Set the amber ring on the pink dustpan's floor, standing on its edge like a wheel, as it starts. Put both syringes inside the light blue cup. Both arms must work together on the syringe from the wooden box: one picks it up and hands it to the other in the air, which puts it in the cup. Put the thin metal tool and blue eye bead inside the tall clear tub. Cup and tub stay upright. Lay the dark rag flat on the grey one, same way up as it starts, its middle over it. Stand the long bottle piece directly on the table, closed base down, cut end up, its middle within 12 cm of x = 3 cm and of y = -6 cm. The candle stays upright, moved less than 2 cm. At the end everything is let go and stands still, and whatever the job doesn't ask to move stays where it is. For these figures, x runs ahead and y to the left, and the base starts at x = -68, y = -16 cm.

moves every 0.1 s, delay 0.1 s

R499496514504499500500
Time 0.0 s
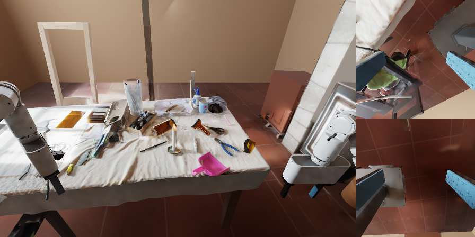C534 R608647341502600501600498497094e636607296 L395626339503600492576492436094e361590307 E500534

R498492526508498501500
R496488540512496501500
R495485551516495501500e507486506
R496485547515496502500e508487504
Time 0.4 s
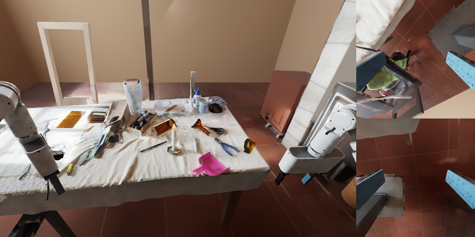C534 R606643356501599517600499502094e636605298 L395626339503600492576492436094e361590307 E500534

R497488539512497501500
R498492529508498501500
R498494520506498501500
R500498509503500501500
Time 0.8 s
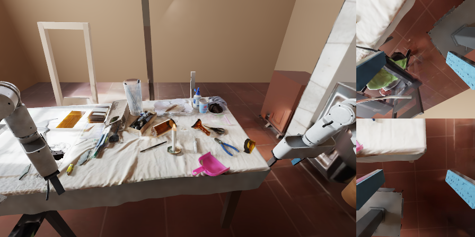C534 R604637372498594534600499507094e637601300 L395626339503600492576492436094e361590307 E500534

hold
R501503498
R501502498
R501502498
R500502498
hold
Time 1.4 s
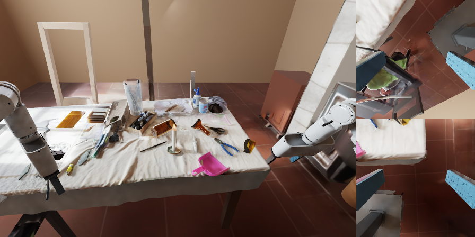C534 R604637373498594535600500507094e637601300 L395626339503600492576492436094e361590307 E500534

hold
hold
E500621
E500621
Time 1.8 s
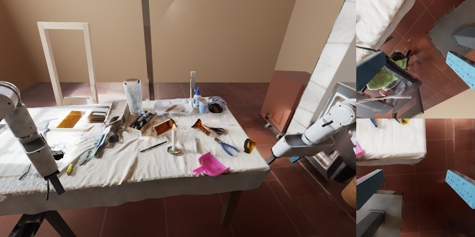C534 R604637373498594535600500507094e637602300 L395626339503600492576492436094e361590307 E500540

E500578
E500520
hold
hold
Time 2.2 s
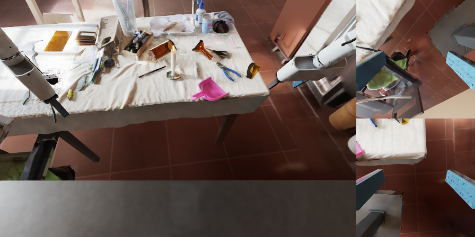C558 R604630371497594535600500509094e638594299 L396619333504600492578492437094e362583300 E500558

B505500501
B510501501
B515501501
B518501501
B519501502
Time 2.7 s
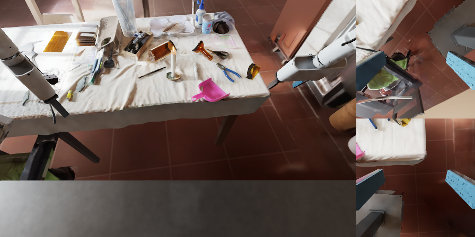C558 R606631367498594535600500507094e638595294 L397620334503600492576492436094e362584301 E500558

B519502502
B519502502
B519502502
B519502502
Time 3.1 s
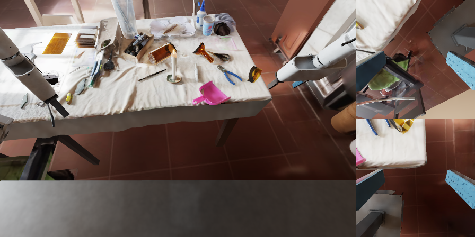C558 R604630371498594535600500507094e636594298 L395619336503600492577492436094e360583304 E500558

B519502502
B519502502
B519502502
B519502503
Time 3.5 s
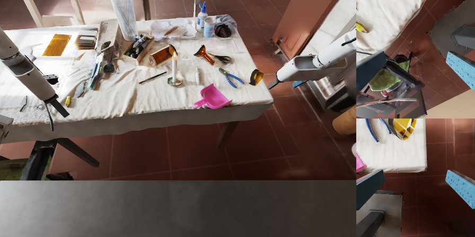C558 R605630371497594535600500509094e638595299 L396620334504600492577492437094e363583301 E500558

B519502503
B520502502
B520502502
B520502502
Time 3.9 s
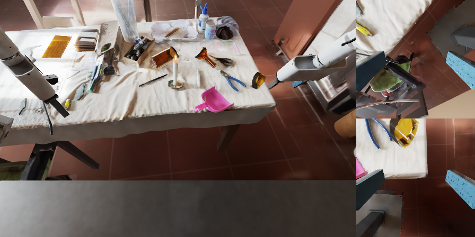C558 R605632371497594535600500508094e638596298 L396621336503600492577492436094e362585303 E500558

B519502502
B519502502
B519502502
B519502502
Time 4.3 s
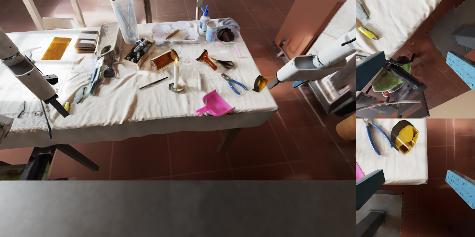C558 R606629369498594535600500507094e638593296 L397618335503600492576492436094e362582303 E500558

B519502502
B519502502
B519501502
B519501503
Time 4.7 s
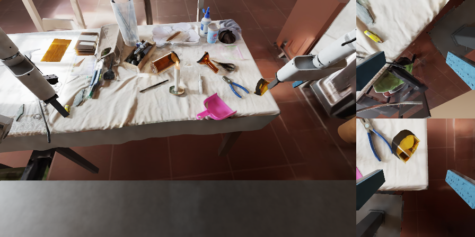C558 R603632372498594535600500507094e635596298 L394621338503600492576492436094e359584306 E500558

B519502503
B519502502
B519502502
B519502502
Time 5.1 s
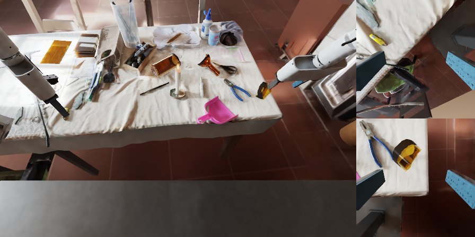C558 R601630367498594535600500507094e634594294 L392619334503600492576492436094e358583301 E500558

B519502502
B519502503
B519502503
B519502502
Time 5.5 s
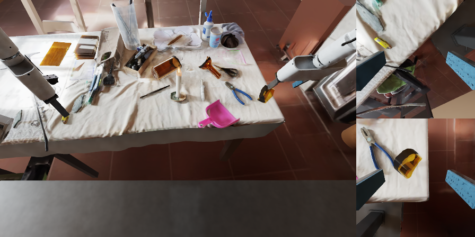C558 R606630371498594535600500506094e638595297 L397620339503600492576492435094e362583306 E500558

B519502502
B519502502
B519502502
B519502502
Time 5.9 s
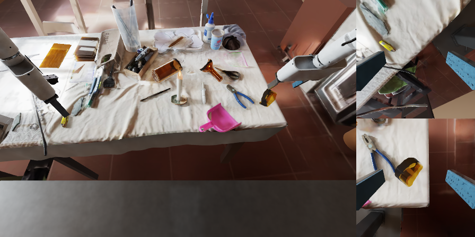C558 R604630372498594535600500507094e637594298 L395619336503600492577492436094e361583304 E500558

B519502502
B519502502
B519502502
B519501502
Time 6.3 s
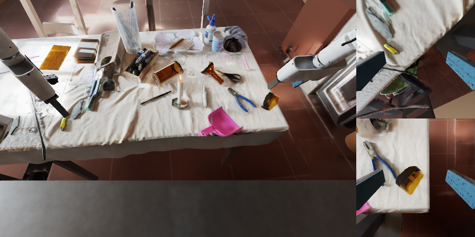C558 R606632370497594535600500508094e639596297 L398621335503600492577492436094e363585302 E500558

B520501502
B520501503
B520502502
B519502502
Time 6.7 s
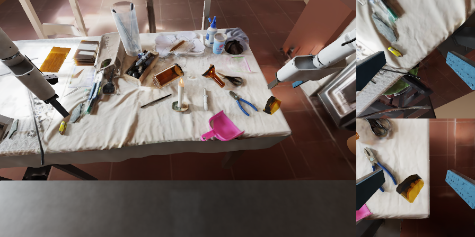C558 R605630370498594535600500507094e637594296 L396619336503600492576492436094e362583304 E500558

B519502502
B519502503
B519502503
B519502502
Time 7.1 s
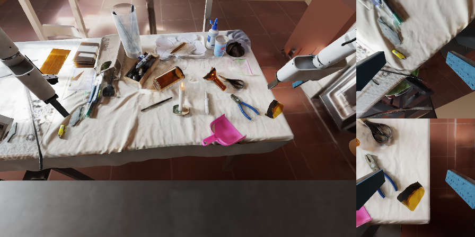C558 R606633375497594535600500509094e640597303 L398622338504600492577492437094e364586305 E500558

B519502502
B519502502
B519502502
B519502502
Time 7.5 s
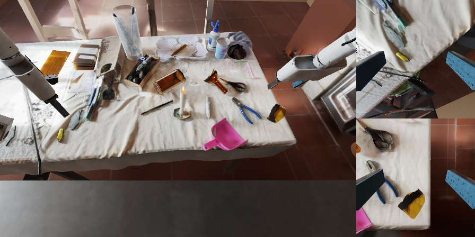C558 R606627374497594535600500508094e640592301 L398617337504600492577492437094e364580304 E500558

B519502502
B519502502
B519502502
B519502502
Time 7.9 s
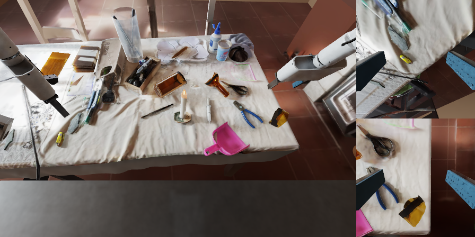C559 R605633369497594535600500508094e638597296 L396622333503600492577492437094e362586300 E500558

B519502502
B519502503
B519502503
B519502502
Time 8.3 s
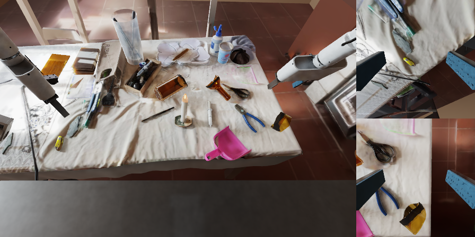C558 R605631372498594535600500507094e637595299 L396620337503600492577492436094e361584305 E500558

B520502502
B520501502
B520501502
B519501502
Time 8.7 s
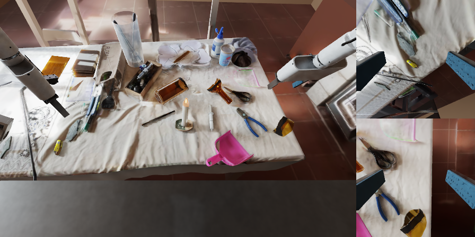C558 R605631370498594535600500506094e637595296 L395620337503600492576492435094e361584305 E500558

B519502502
B519502502
B519502502
B519502503
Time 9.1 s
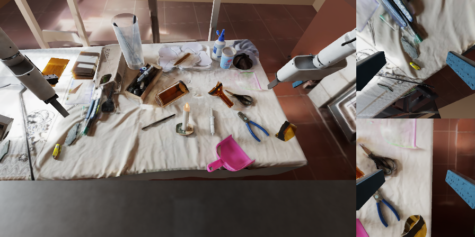C558 R601630374497594535600500508094e634594301 L392619338503600492577492437094e358582305 E500558

B519502503
B519502502
B519502502
B519502502
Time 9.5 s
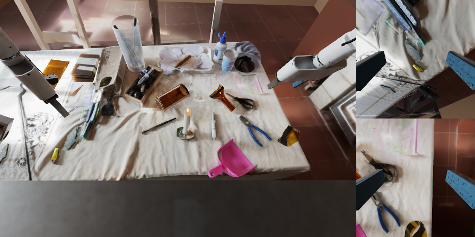C558 R605632372498594535600500507094e638597299 L396621339503600492576492436094e362585306 E500558

B519502502
B519502502
B519502502
B519502502
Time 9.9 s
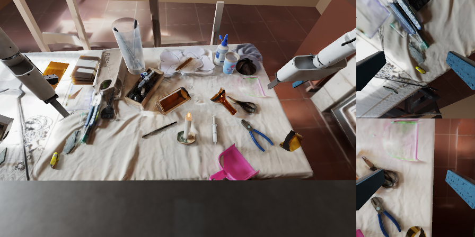C558 R604629369498594535600500508094e636593296 L395618334503600492577492436094e360582301 E500558

B519502502
B519502503
B519502502
B520501502
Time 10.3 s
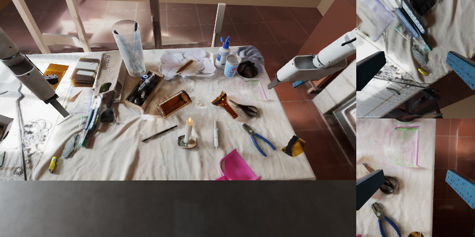C559 R605634368498594535600500507094e638598295 L396623335503600492576492436094e362587303 E500558

B520501502
B520501502
B519502502
B519502503
